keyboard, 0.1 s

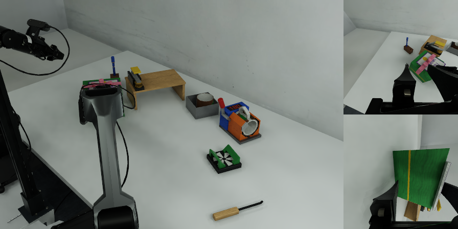R -258 666 1106, -17 40 90, -6 -92 40, 99. L -423 480 1150, 40 57 72, 86 3 -50, 49. Camera 738, 0 54 84, 100 1 0

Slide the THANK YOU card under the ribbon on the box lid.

R> w1
